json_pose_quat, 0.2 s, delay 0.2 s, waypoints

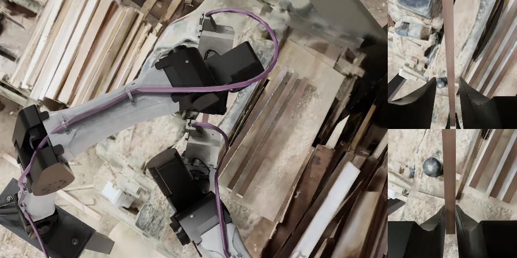R 236 62 436, 57 23 -78, 38 -93 0, 11. L 366 120 518, 43 17 -89, 36 -93 0, 29. Camera 73 -29 1392, 25 15 -96, 52 -86 0
{"right": {"position": [0.236, 0.062, 0.436], "rotation": [0.062, -0.927, -0.183, -0.322], "gripper": 0.011}, "left": {"position": [0.366, 0.120, 0.518], "rotation": [0.043, -0.955, -0.181, -0.231], "gripper": 0.029}}

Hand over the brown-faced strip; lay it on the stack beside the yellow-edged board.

{"right": {"position": [0.237, 0.065, 0.436], "rotation": [0.068, -0.921, -0.182, -0.338], "gripper": 0.000}, "left": {"position": [0.371, 0.119, 0.514], "rotation": [0.051, -0.949, -0.186, -0.248], "gripper": 0.030}}
